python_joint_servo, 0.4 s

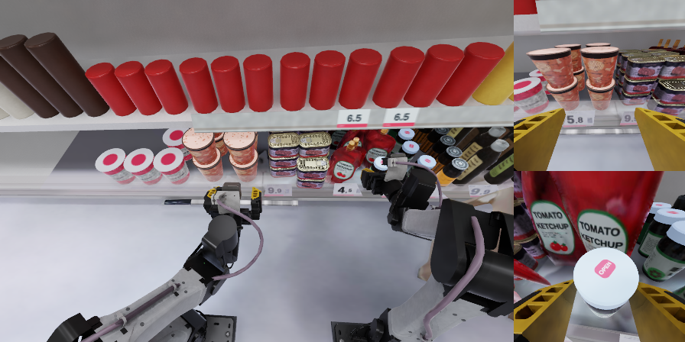R joints -18 109 43 42 -22 -9, 464 -315 57, 93 10 -37, 10 -99 -1, 61. L joints -31 67 17 39 -31 -5, 330 130 156, 99 0 -15, 0 -100 -1, 93. Camera 26 9 700, 56 10 -82, 5 -100 -8
right.servo_j([-0.318, 1.897, 0.742, 0.739, -0.388, -0.161])
right.gripper.move(0.061)
left.servo_j([-0.542, 1.164, 0.302, 0.677, -0.533, -0.087])
left.gripper.move(0.093)

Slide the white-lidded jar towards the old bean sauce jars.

right.servo_j([-0.318, 1.896, 0.748, 0.747, -0.380, -0.158])
right.gripper.move(0.056)
left.gripper.move(0.094)
